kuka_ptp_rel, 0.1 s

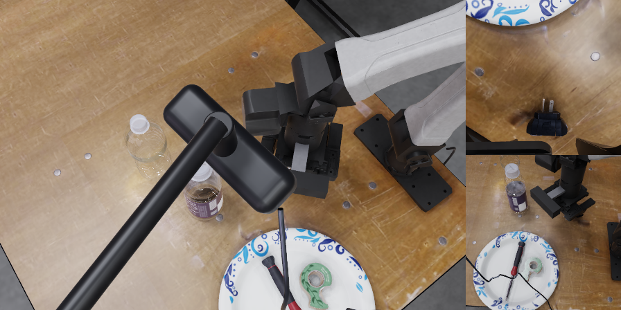R joints -30 78 51 -63 -3 -72, 153 -126 72, 1 4 -100, 68 -73 -2, 74. Camera 456 94 821, -23 -33 -92, -81 58 0

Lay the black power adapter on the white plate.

PTP_REL {A1 0.01, A2 0.05, A3 -0.03, A4 0.04, A5 0.15, A6 -0.04}
